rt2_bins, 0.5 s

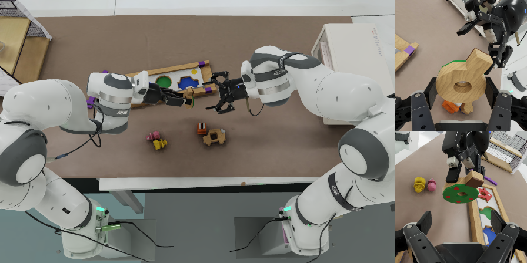R 375 -43 158, 4 90 -44, 92 14 36, 87. L 368 23 154, 7 -90 -44, -72 -35 60, 66. Camera -241 -13 1200, 42 0 -91, -1 -100 0

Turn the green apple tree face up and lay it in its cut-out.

0 128 128 128 128 128 128 2 128 128 127 128 128 128 181
